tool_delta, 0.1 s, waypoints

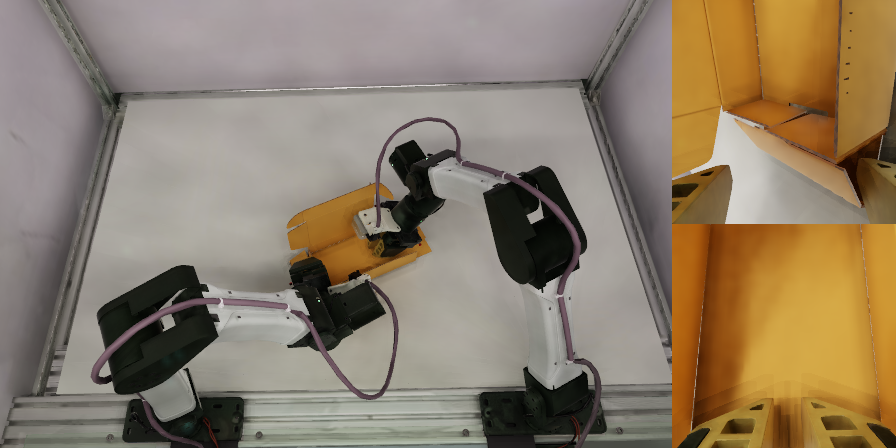R 53 928 458, -56 79 -25, -41 0 91, 12. L -70 901 373, -16 67 73, 25 74 -62, 64. Camera 943, -2 87 48, 100 3 0

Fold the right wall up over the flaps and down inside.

R491498502501495501499 L507483486499503498501
